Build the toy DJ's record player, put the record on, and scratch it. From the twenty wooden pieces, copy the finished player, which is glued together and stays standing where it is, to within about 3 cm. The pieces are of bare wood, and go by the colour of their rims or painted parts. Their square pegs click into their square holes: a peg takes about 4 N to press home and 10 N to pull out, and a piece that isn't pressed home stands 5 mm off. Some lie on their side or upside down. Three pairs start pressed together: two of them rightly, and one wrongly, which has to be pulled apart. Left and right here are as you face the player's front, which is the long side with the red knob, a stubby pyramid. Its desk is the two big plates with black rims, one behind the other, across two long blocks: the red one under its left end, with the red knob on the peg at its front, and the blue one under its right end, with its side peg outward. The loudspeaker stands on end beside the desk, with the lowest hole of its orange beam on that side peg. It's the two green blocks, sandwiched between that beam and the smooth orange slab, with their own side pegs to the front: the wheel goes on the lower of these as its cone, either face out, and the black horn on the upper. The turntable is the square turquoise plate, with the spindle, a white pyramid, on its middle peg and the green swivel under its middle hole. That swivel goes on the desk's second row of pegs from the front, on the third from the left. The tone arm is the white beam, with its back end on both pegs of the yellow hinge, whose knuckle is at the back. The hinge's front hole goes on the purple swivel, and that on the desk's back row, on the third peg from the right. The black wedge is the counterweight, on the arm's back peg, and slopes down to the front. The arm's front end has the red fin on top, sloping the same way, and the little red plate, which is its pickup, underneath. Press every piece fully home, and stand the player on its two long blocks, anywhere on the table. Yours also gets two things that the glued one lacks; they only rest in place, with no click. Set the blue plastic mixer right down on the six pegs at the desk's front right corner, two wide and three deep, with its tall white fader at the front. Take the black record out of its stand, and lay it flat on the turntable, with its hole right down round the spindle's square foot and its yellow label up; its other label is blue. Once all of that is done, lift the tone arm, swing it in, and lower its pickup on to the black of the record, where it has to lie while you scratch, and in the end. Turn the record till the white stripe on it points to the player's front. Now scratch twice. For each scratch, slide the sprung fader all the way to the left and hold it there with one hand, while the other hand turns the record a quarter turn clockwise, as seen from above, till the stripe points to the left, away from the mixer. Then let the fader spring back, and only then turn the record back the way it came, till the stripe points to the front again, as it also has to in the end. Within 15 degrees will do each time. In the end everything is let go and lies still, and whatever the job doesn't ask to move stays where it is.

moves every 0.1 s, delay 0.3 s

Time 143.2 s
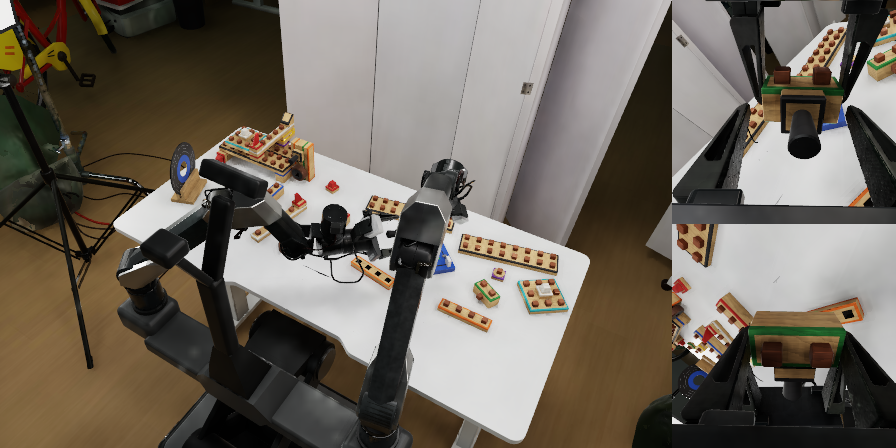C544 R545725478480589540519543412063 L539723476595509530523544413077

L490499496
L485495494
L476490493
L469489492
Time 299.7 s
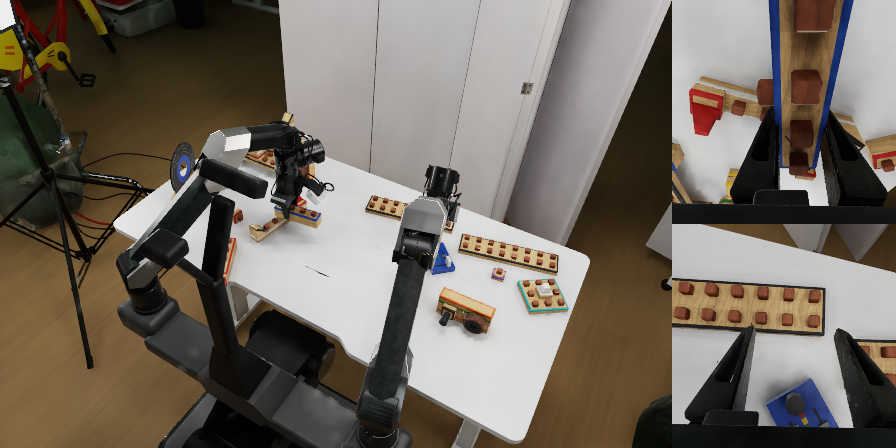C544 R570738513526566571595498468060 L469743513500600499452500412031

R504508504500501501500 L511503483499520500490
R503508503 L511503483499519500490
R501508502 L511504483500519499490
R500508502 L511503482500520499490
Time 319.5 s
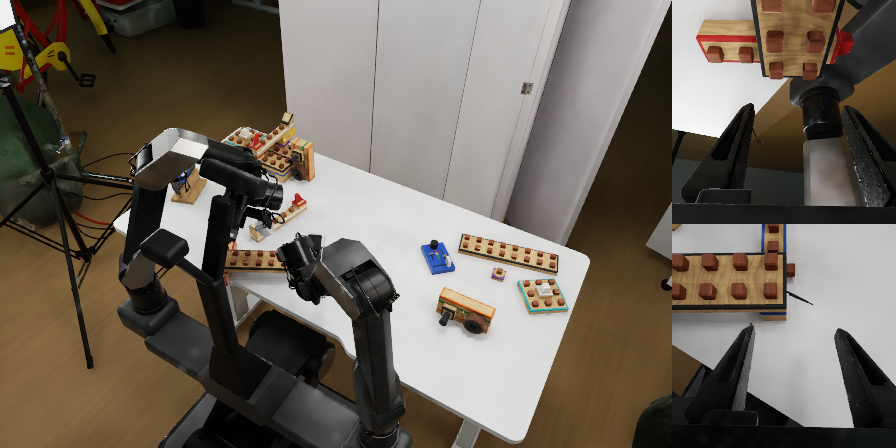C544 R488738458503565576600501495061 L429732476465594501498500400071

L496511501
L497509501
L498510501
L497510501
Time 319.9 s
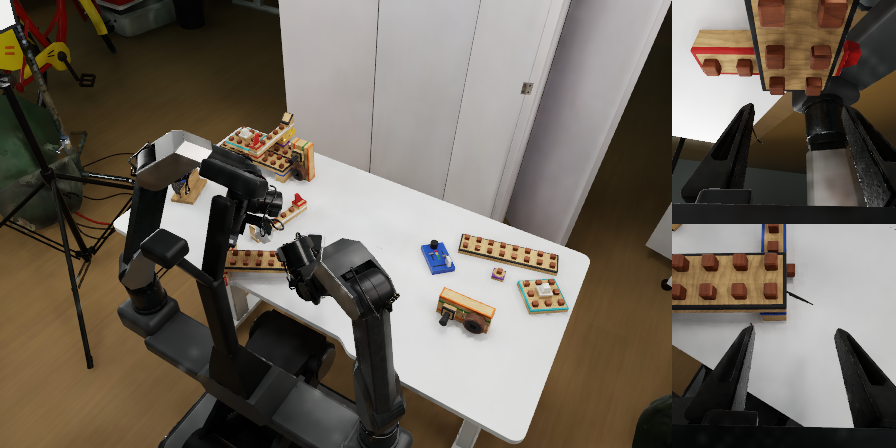C544 R488738458503565576600502495061 L428738477465594502496501400071

L497509501
L497508501
L498507500
L498507500
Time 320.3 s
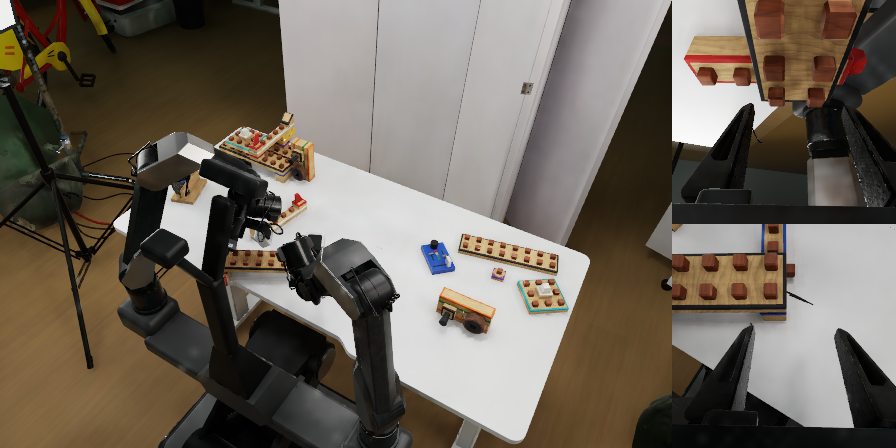C544 R488738458503565576600502495061 L428742477465594502496501400071

L498508501
L499505501
L499502501
hold
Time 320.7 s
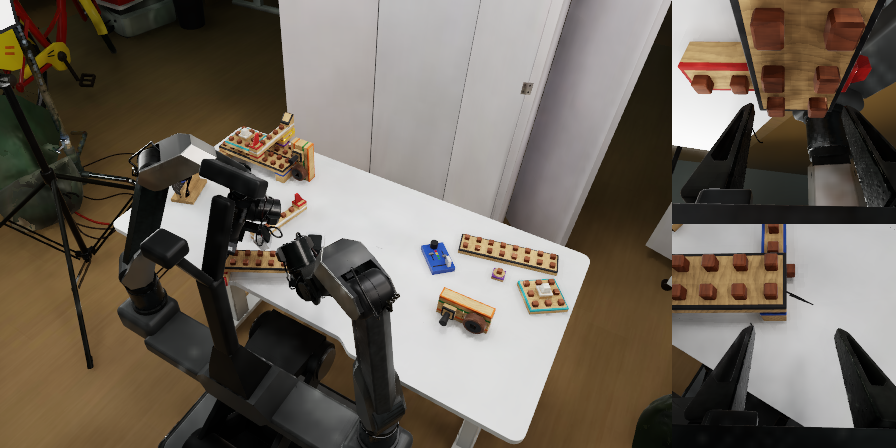C544 R488738458503565576600502495061 L427745477465594502496501400071

hold
L500500500499500500460
L500500500499500500460
L500500500500500501460
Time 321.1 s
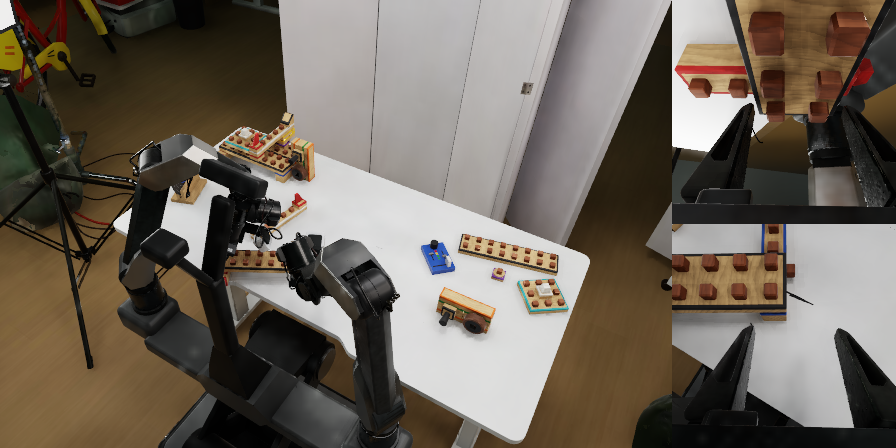C544 R488738458503565576600502495061 L427745477465594502496501400071

L500500500500500501460
L500500500500500500460
L500501500500500500460
L500500500
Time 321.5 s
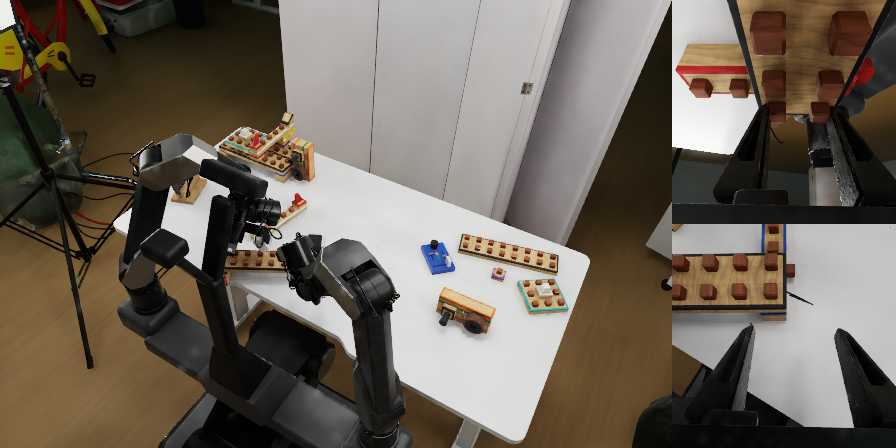C544 R488738458503564576600502495061 L427745477465594502496500400045

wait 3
L500503500
L500506500499500499490
L501509500499500498490
L501508500
L502507500
L502507500
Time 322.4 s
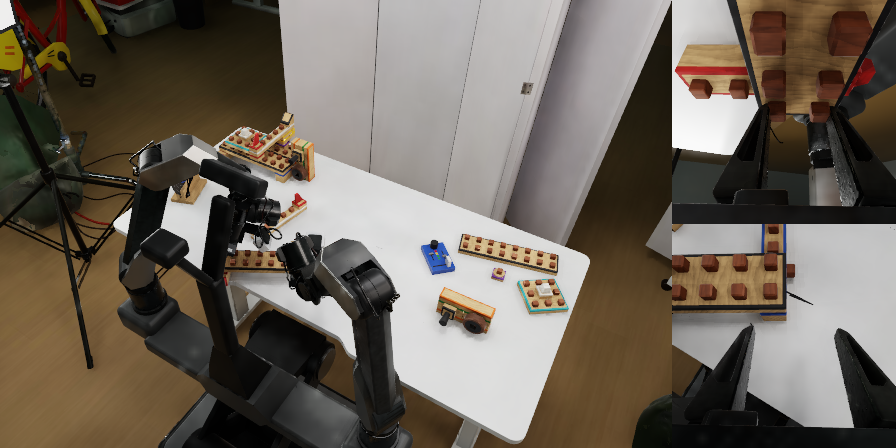C544 R488738458503564576600502495061 L427746477466594501496500400045

L503508500
L504510500499500499490
L504511499
L500500500500500500490
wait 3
R499499501497495494511 L500501500500500500518
R499498503493490489511 L500500500500500500518
R498495505492488489506 L500498500500500500515
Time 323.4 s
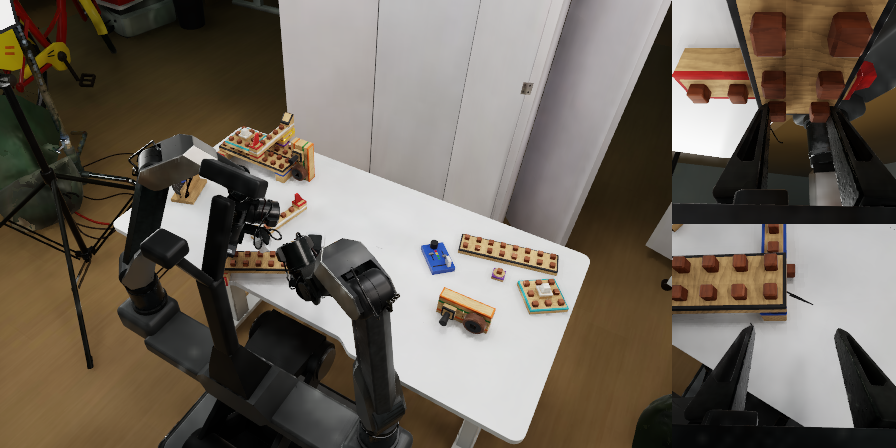C544 R488738458503564576600502495061 L427747477466594501496500400045

R499493505492488489500 L500495500
R499494504491488489500 L502488500
R498494504491487490500 L504482500
R498495505491487491500 L509478508501504498500
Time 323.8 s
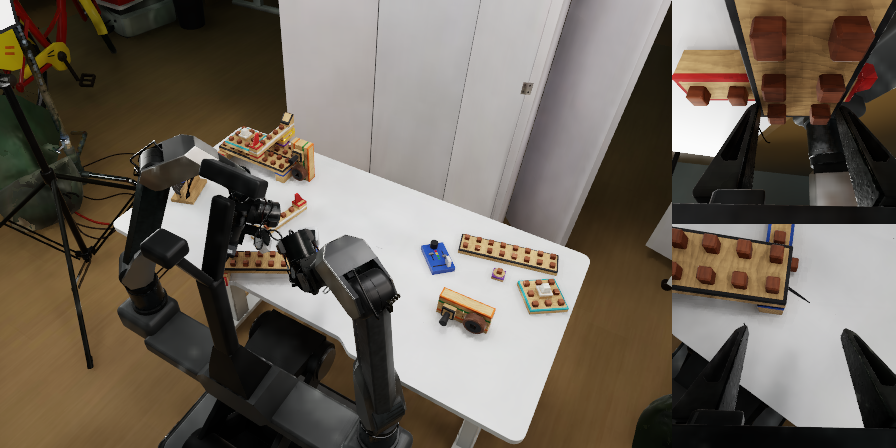C544 R488737459502572569598486512071 L426747477465594501496500400061

R498496506491487491500 L512477516501508498500
R497498508491486491500 L513485527502511498500
R496499510491486492500 L513494534503513499500
R497501511491486492500 L510500536503512501500
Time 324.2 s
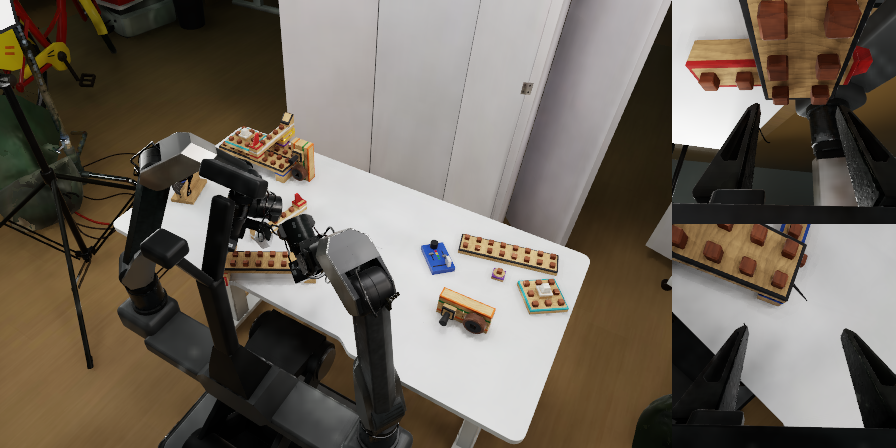C544 R488734460500580560591475533071 L429740479465594503490500401061

R496501511491485493500 L509502536502512502500
R497502510490485494500 L507502536502512502500
R497501510491485494500 L506502537503512502500
R498501509491484495500 L504500536503511503500
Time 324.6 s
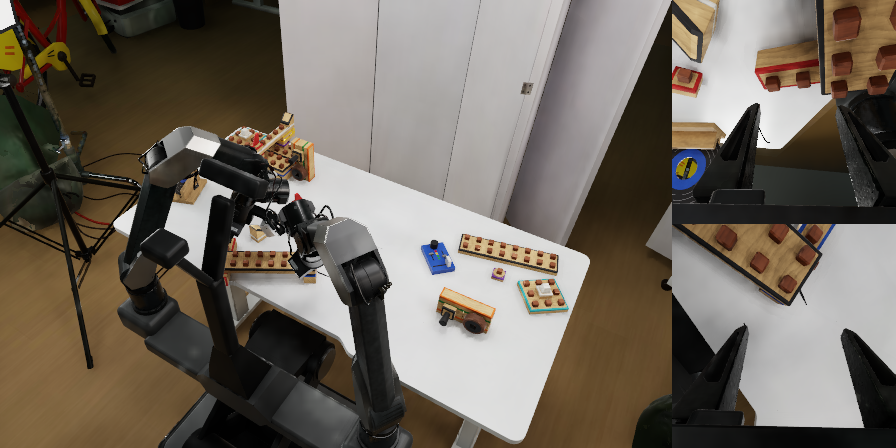C544 R486734463498588548578471556071 L433739493465593513469502405061

R498501508491484496500 L503500535503510503500
R499501508491484496500 L501500530502509503500
R499501508491484497500 L500500526502507503500
R498501510491484498500 L500500522502506503500
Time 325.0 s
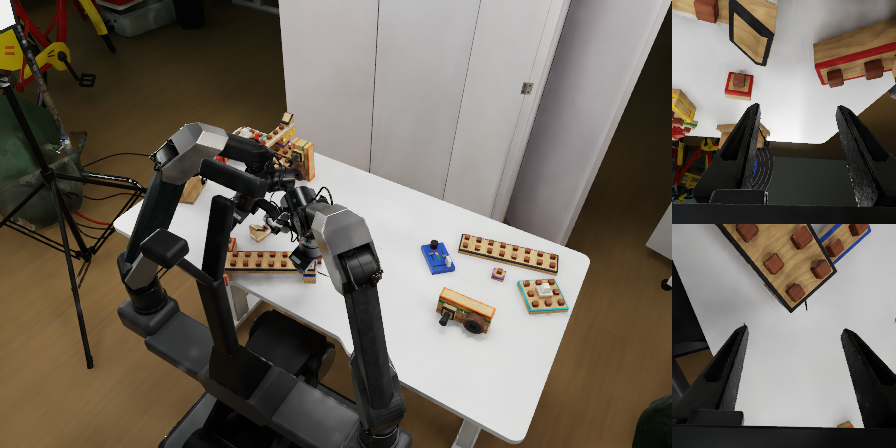C544 R485734465495593536560475576071 L435740507464591522452502412061

R498501512491484499500 L500500519502505502500
R497502514493486500500 L499500516501504502500
R497503514494488500500 L499500514501504502500
R497504512495490500500 L499501512501503501500
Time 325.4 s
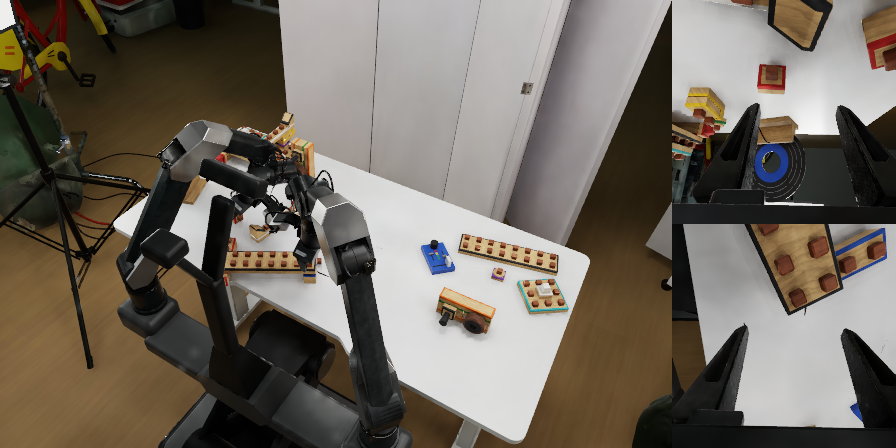C544 R485734468491597521538484591071 L435741516462589527443501418061

R498505510495491501500 L499501510501502501500
R499505508496491501500 L499501508
R499505508497492501500 L500502507501502501500
R499506507496492502500 L500503505
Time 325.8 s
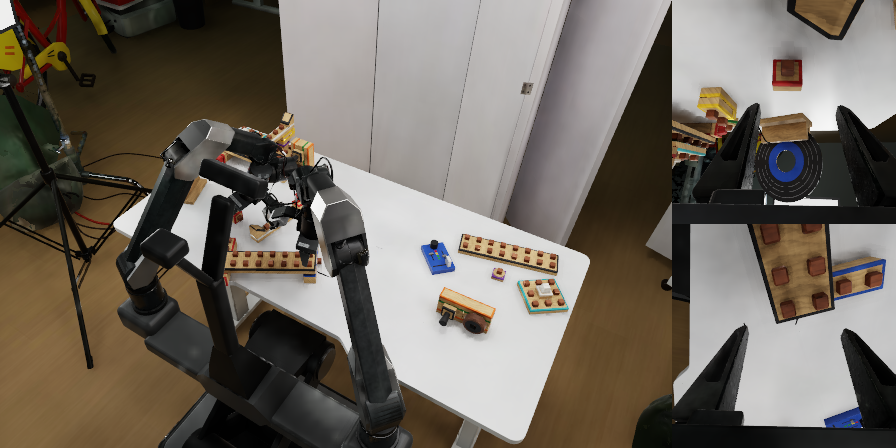C544 R484735472487598512523491597071 L434742520461587529439499420061

R500507506496492502500 L499505503
R501508506496492501500 L499505501
R500508504496492502500 L498506500
R499506503498495502500 L499503500
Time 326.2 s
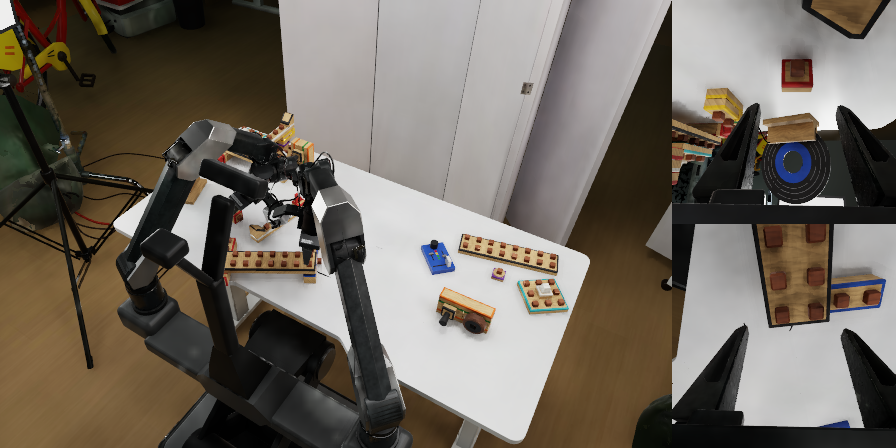C544 R483737474484599506512496599071 L435744522461587531438500421061

R501504502
L499498501
L499498501
L499498501
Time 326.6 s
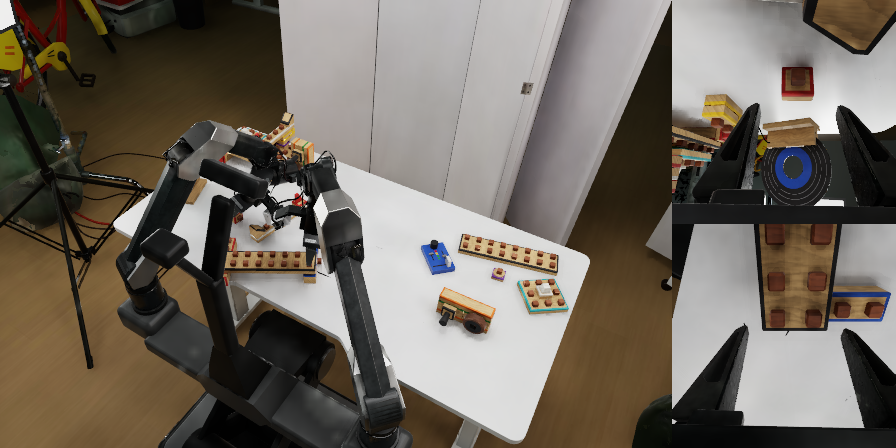C544 R484739475483598501505500600071 L434746522461587530438500421061

L499498500
hold
hold
hold
hold
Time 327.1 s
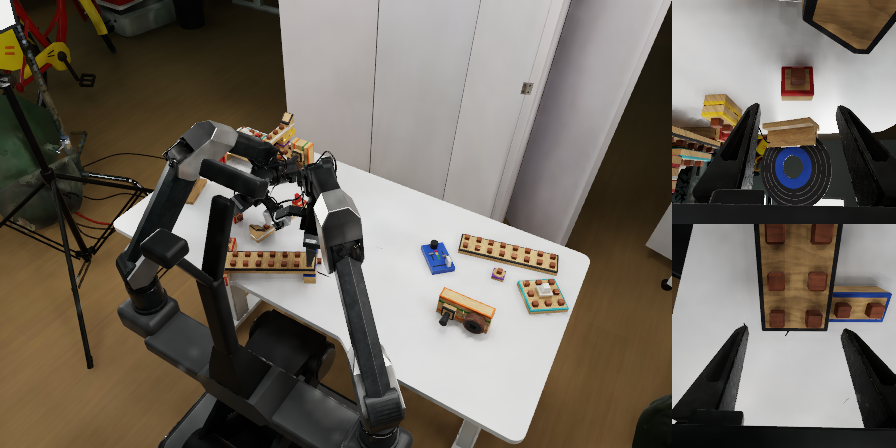C544 R484739475482598501504500600071 L434746522461587530438499421061

R499504501500499499500
R497508501
R497510500
R498509498
R498507498
R498505499
R498505499
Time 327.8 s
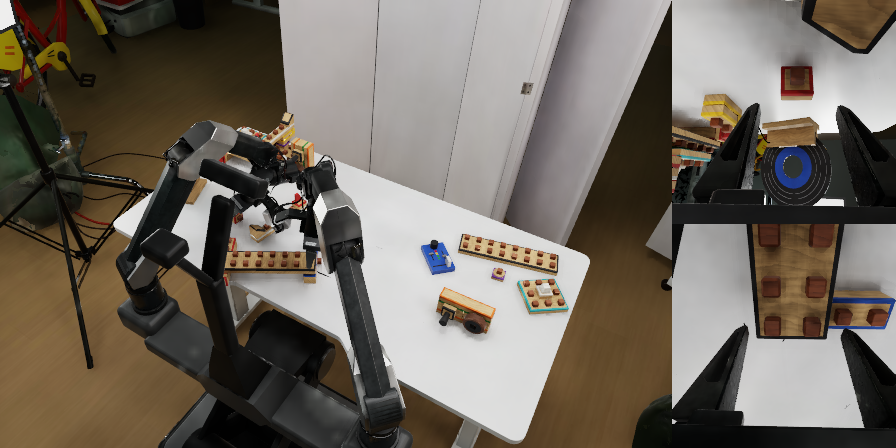C544 R483743475483598500504501600071 L434746522461587530438500421061

R498504499
R498503499
R498501499
hold
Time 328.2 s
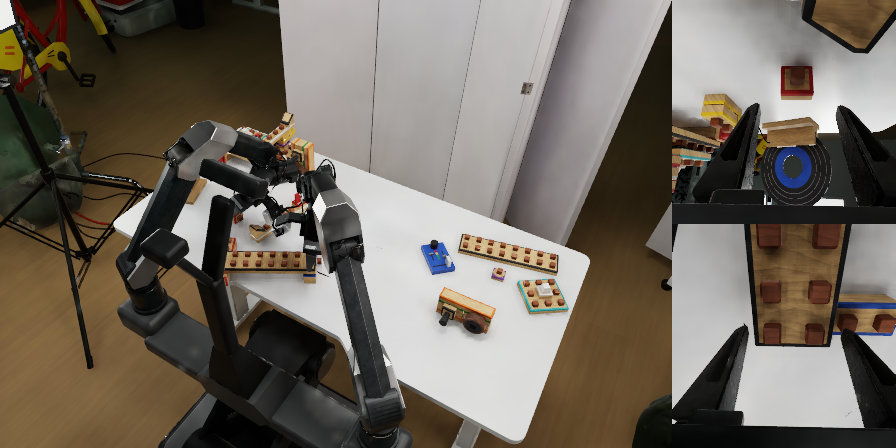C544 R483746475482598500504501600071 L434746522461587531438500421061

R498499499
R499499499
R499499499
hold
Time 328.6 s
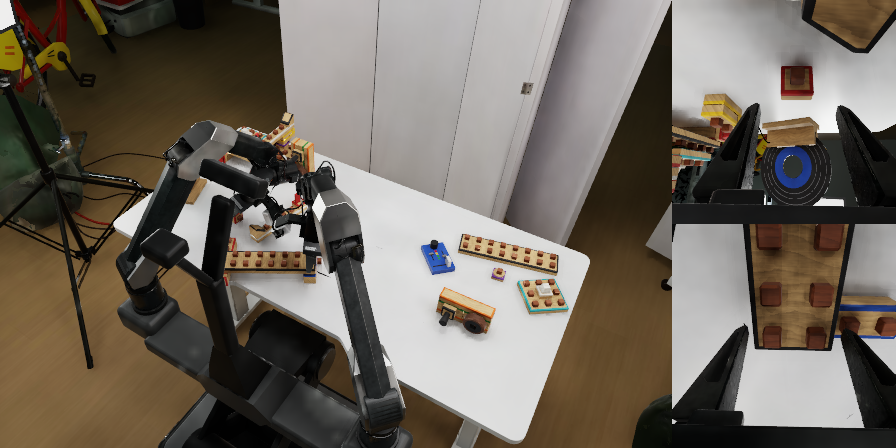C544 R483746475482598500503501600071 L434746522461587531438500421061

hold
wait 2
R500500500500500499460
R500500500500500499460
R499500500500500500460
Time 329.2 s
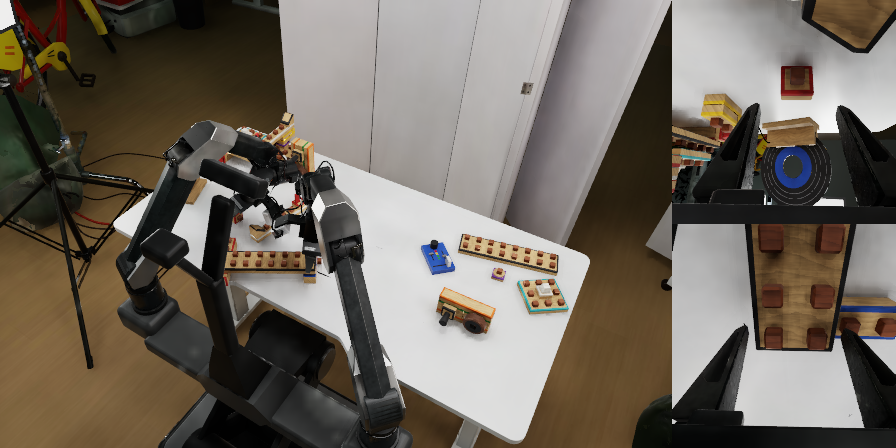C544 R483746475483598500503501600071 L434746522461587531438500421061

R500500500500500500460
R500500500500500500460
R500500500500500500460
hold
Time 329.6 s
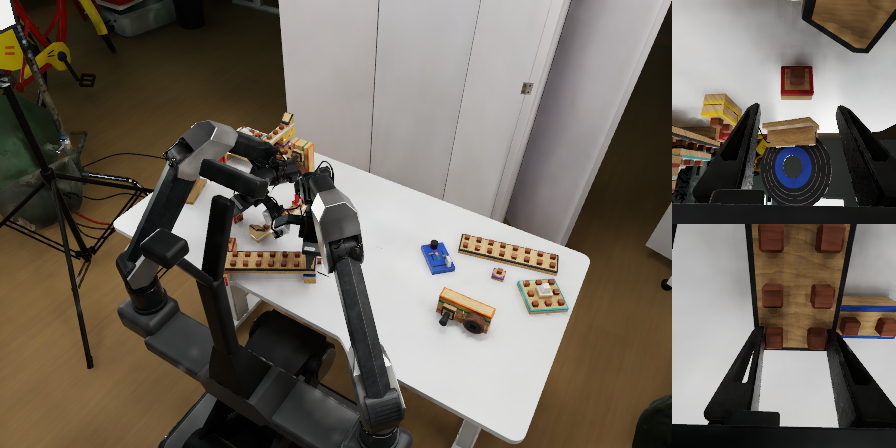C544 R483746475483599500503500600045 L434746522461587531438500421061

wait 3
R501504499
R501508498499500500490
R501510498497500500490
R502512497497500499490
R502512497497500499490
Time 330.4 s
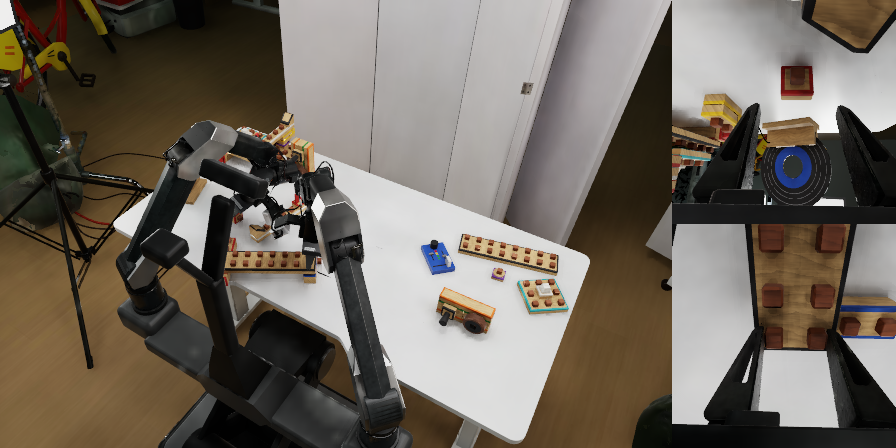C544 R483746475483599501503499600045 L434746522461587531438500421061

R503514496496500499490
R503518494494500498490
R504519493494500497490
R504522493493500497490
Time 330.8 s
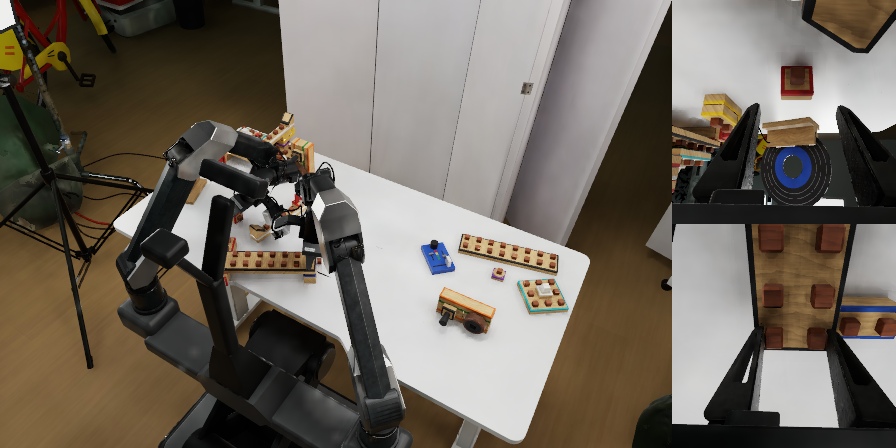C544 R483746475483598501503499600045 L434746522461587531438500421061

R505524491492500497490
R505526490491500496490
R500500500500500500490
R500500500500500500490
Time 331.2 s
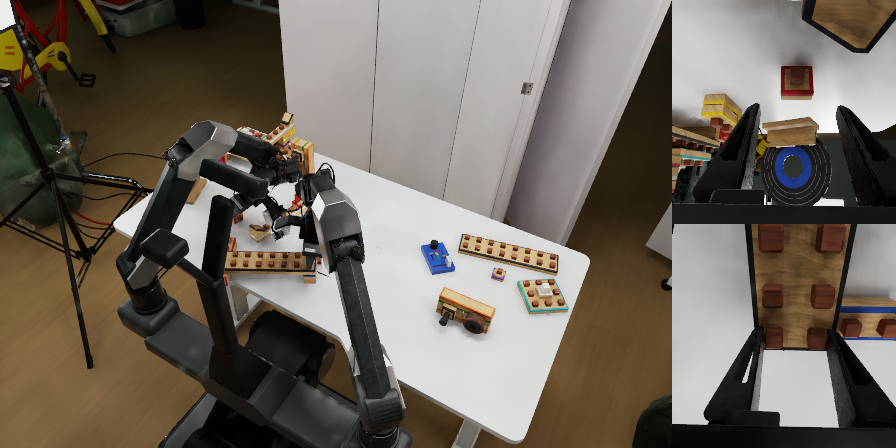C544 R483747475483599500504500600045 L434746522461587531438500421061

R501503499
R501502499
R500501500500500500524 L498510501500502500478
R500499500500500500524 L496520502500504500478
R500498500500500500520 L493525503500503501488
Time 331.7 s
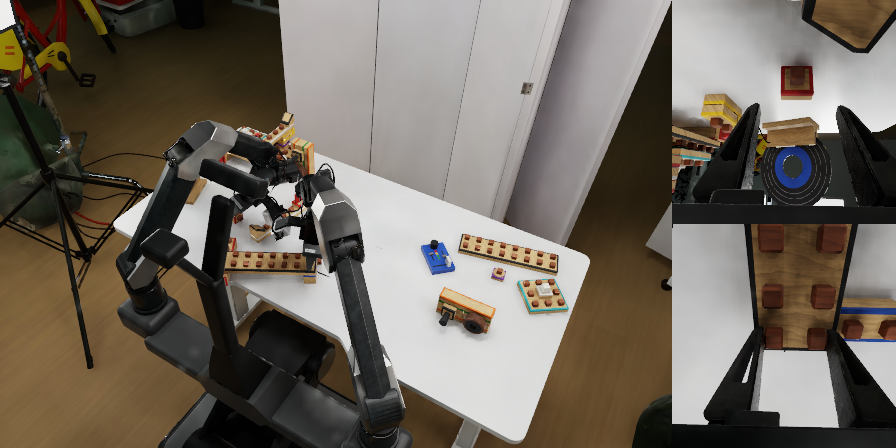C544 R483748475483599500504500600045 L434746522461587531438500421061

R500497500 L493523503
R500497500 L495516502
R501493500 L496511501
R501489500 L498508501
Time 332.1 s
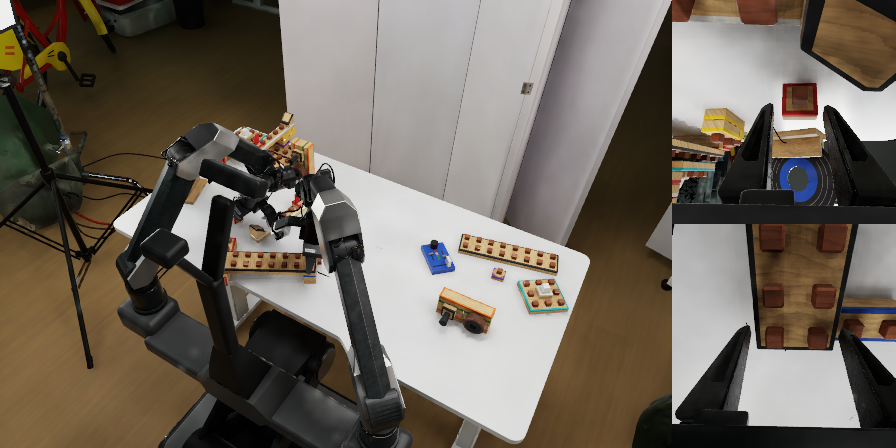C544 R483747475483599500504500600068 L433753524463587533435501424041

R501490501 L498507501
R501493502 L499505500
R501494501 L499503500
R502494501
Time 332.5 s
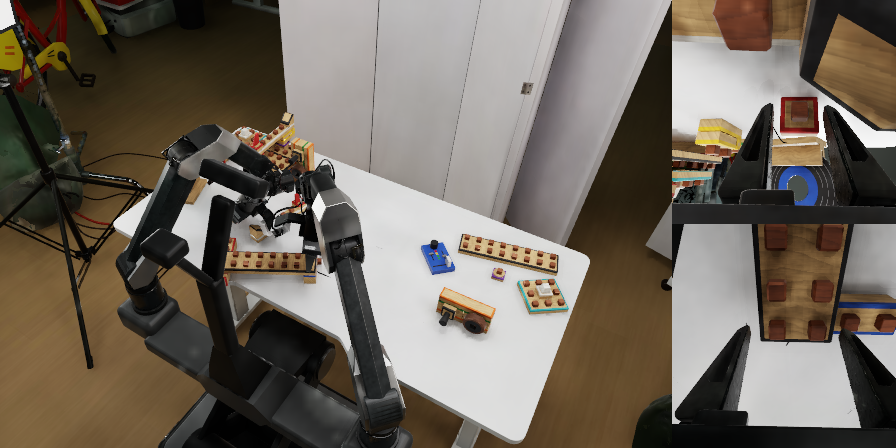C544 R483743475483599500504500600068 L432756524463587533435501424041

R502493501
R502493501
R501496502
R502499502
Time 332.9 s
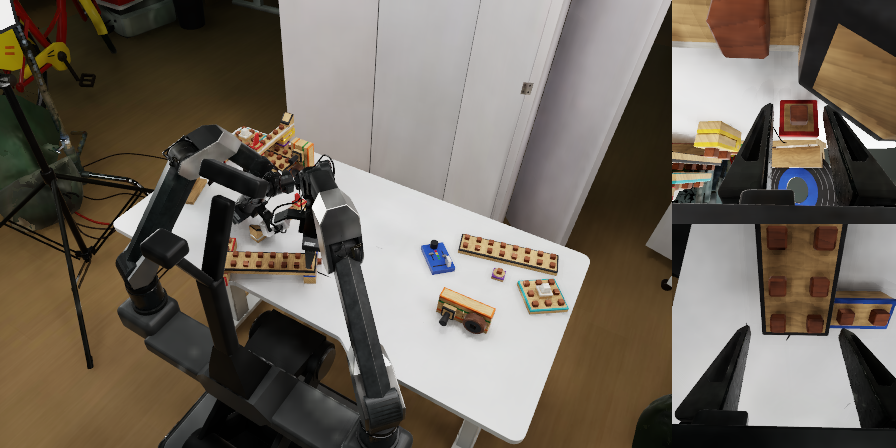C544 R483740474483599500504501600068 L432756524462587533435501424041

R502501501
R502501500
hold
hold
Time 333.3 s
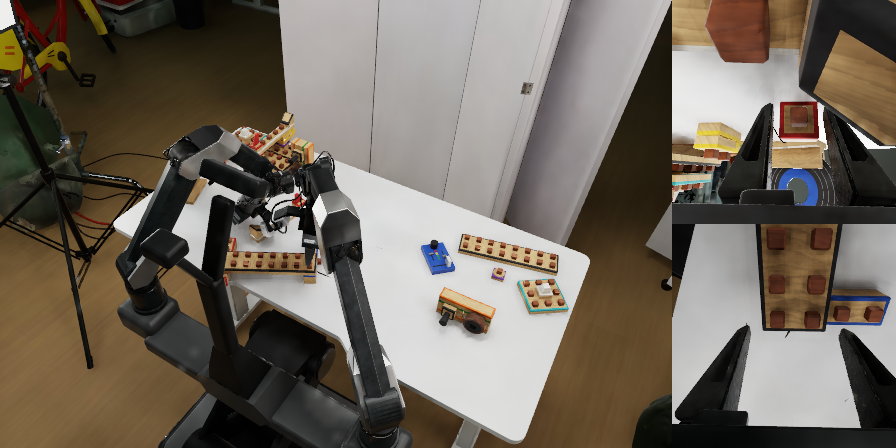C544 R483739475483599500504500600068 L432757524462587533435500424041

hold
hold
hold
hold
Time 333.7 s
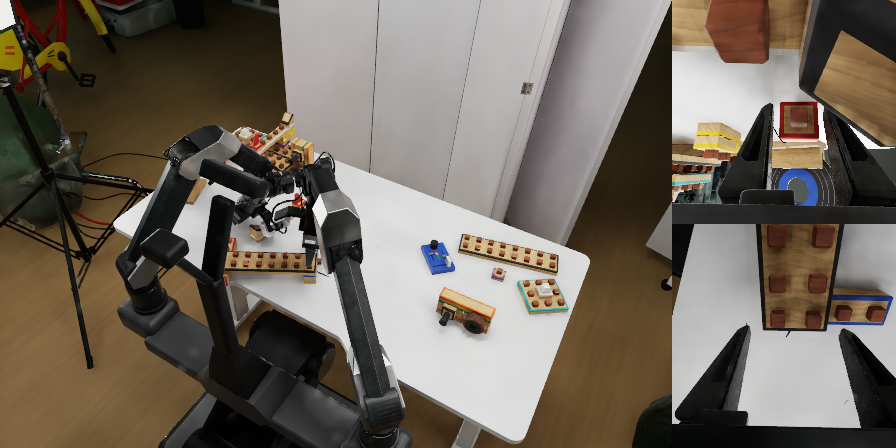C544 R483740475483599500504501600068 L432757524462587533435500424041

L500499500500500499460
L500499500500500500460
L500499500500500500475
L501499500500500500488
L500499499500500500488
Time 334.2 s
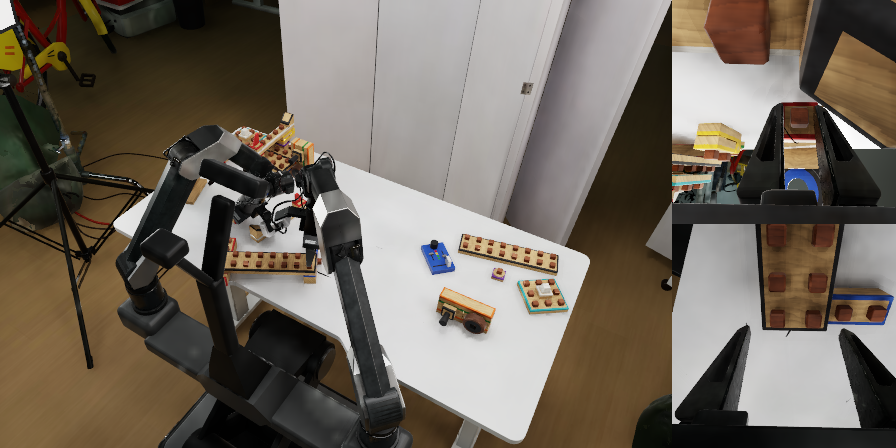C544 R483740475483599500504501600068 L432757524462587533435500424013

L500500499500500500488
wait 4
R508499505501504501493 L500491500
R516499510502509501493 L500482500
R526497514503514502495 L510480501500496493490
R530495515504516503500 L519482501501493486490
R533495515504517503500 L523488502501492483490
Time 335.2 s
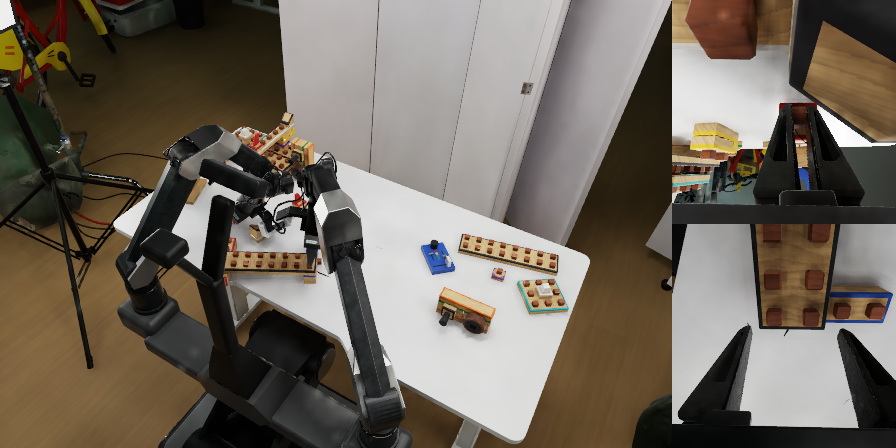C544 R486741477483598502509500600062 L431755523461586531435498424013

R534496513503517502500 L524492502500491482490
R534496512503517503500 L525493503500491482490
R534496511504517503500 L525492503500492482490
R536496509504517503500 L526490503500492482490
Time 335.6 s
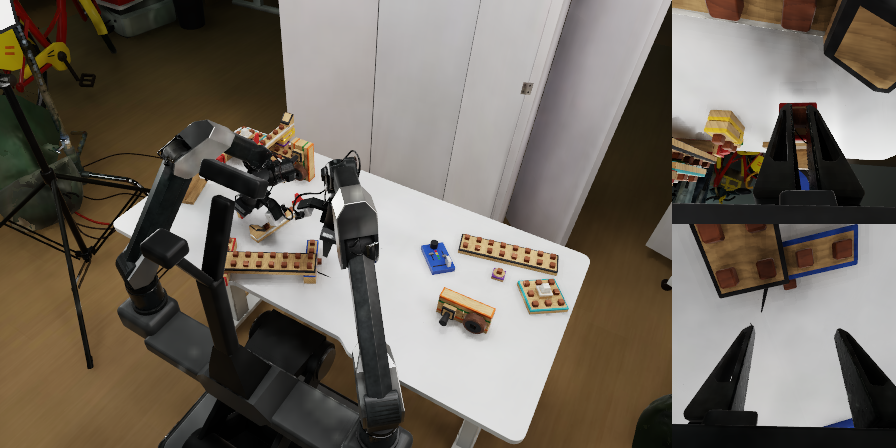C544 R499739483481598511531496595061 L439750523476593528445511417013

R536496506504517503500 L527488503499492482490
R536496505504517503500 L528487503498492481490
R535496504504516502500 L527487503498492481490
R536496503504516502500 L527488503498493482490
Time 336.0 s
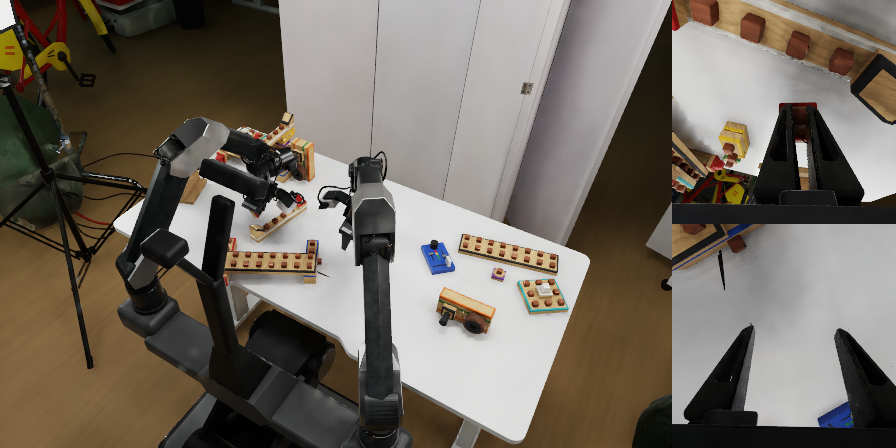C544 R512739487481596521553492585061 L450747523497597524459521411013

R536497502504516503500 L528489503497494482490
R537497501504516503500 L529492504497494481490
R537497501504516503500 L528493504497494481490
R536498502504516503500 L527498503495495482490
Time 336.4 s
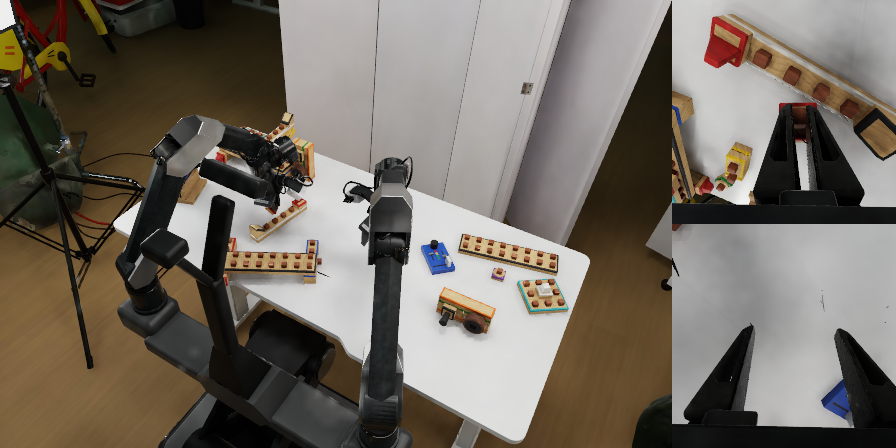C544 R527738489483594530571490570061 L461743523520596520475525406013

R536498502504516503500 L527503502494496483490
R536499503504515503500 L526506502494496483490
R537498503504514502500 L525510500494497483490
R537499504504514502500 L522512499493498483490
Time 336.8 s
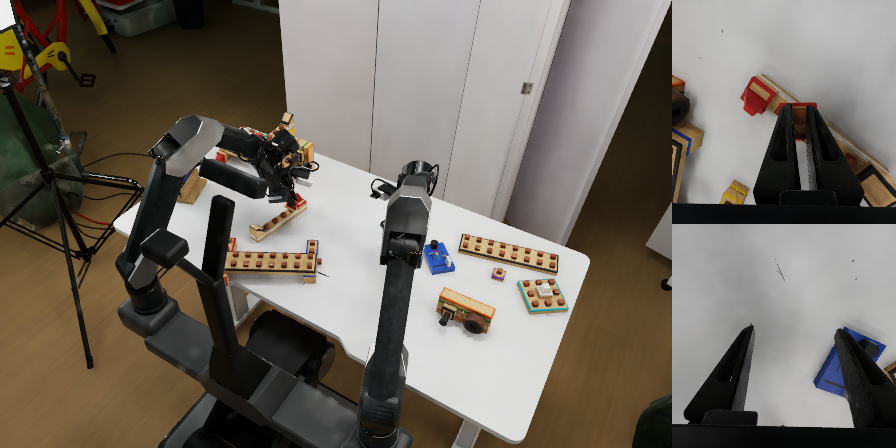C544 R541738490487592538585490552061 L474740525545588517489525404013

R536500505504514503500 L521513498492498483490
R536501505504513503500 L518513496492499484490
R537502505504513502500 L516513494492500484490
R537502504504513502500 L511512492492501485490
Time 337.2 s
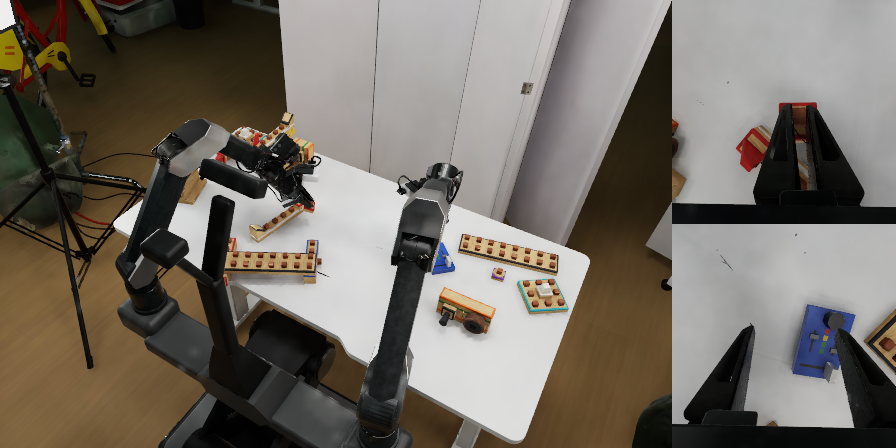C544 R555736491493589546593490534061 L485743524566575511498517401013

R537501503504513502500 L508511492493502486490
R537501501504513502500 L505510492494502489490
R537501500504512502500 L502510492495502492490
R537500499505512502500 L500510494496501495490
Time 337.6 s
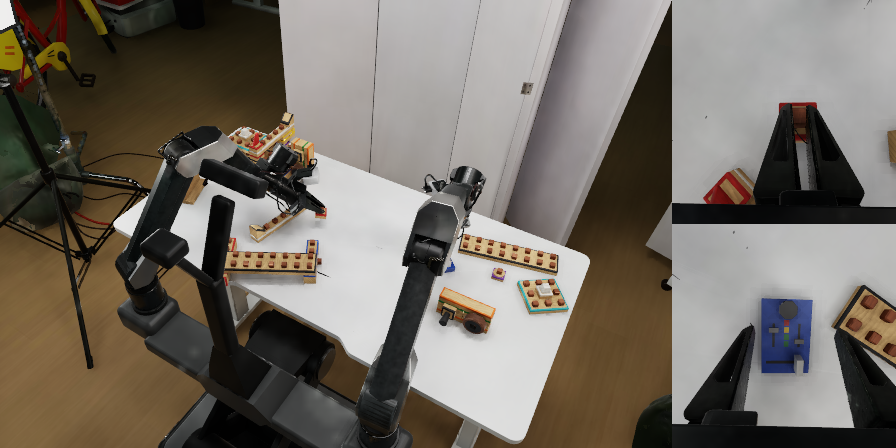C544 R570737492499586551598492516061 L491746521581558502499506400013

R538501498505512502500 L499510497497501497490
R537501496504512502500 L499509499
R537501496504512502500 L499509500
R535501495504511502500 L499509500
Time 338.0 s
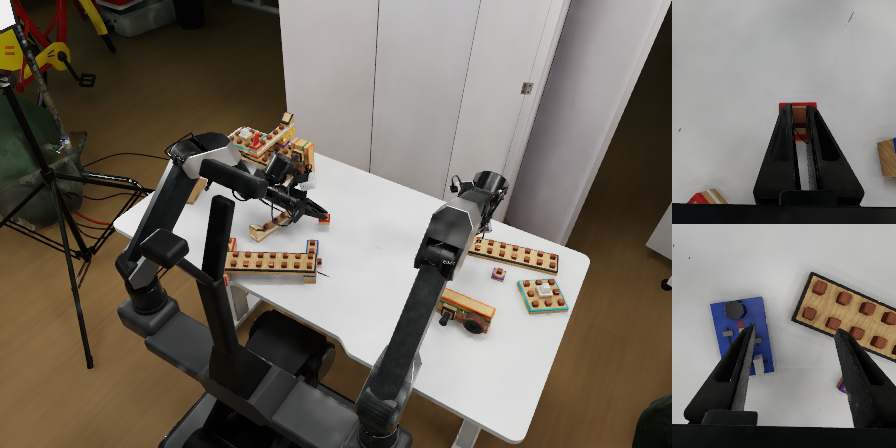C544 R584737492506583556600494500061 L492749518586550497496501400013

R533501494504511502500 L499509500
R529501494504509501500 L499509500
R525501495504508501500 L499509500
R520501496503507501500 L499506499
